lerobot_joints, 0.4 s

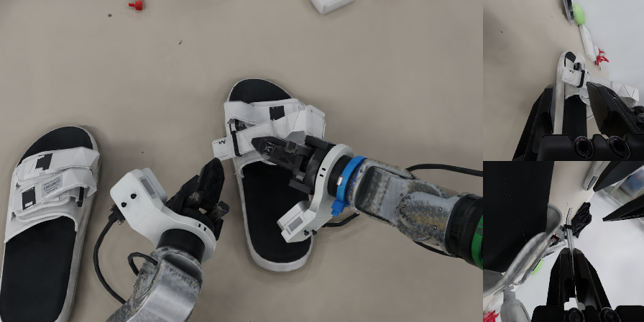R joints -88 -50 110 13 -27 4 -20, 397 -24 79, 60 73 -33, -26 57 78, 2. L joints -26 21 -26 -17 -84 3 47, 364 47 74, 90 -26 -35, 12 -63 77, 34. Camera 83 28 661, 45 -4 -89, -8 -100 0
{"right_j1.pos": -88.5, "right_j2.pos": -50.0, "right_j3.pos": 110.4, "right_j4.pos": 12.9, "right_j5.pos": -27.4, "right_j6.pos": 4.1, "right_j7.pos": -20.3, "right_grip.pos": 3, "left_j1.pos": -25.7, "left_j2.pos": 20.9, "left_j3.pos": -26.2, "left_j4.pos": -17.3, "left_j5.pos": -83.7, "left_j6.pos": 2.8, "left_j7.pos": 47.5, "left_grip.pos": 41}

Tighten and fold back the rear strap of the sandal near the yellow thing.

{"right_j1.pos": -88.4, "right_j2.pos": -50.0, "right_j3.pos": 110.4, "right_j4.pos": 12.9, "right_j5.pos": -27.4, "right_j6.pos": 4.0, "right_j7.pos": -20.3, "right_grip.pos": 0, "left_j1.pos": -26.0, "left_j2.pos": 11.1, "left_j3.pos": -26.5, "left_j4.pos": -16.6, "left_j5.pos": -79.7, "left_j6.pos": -4.9, "left_j7.pos": 57.0, "left_grip.pos": 43}
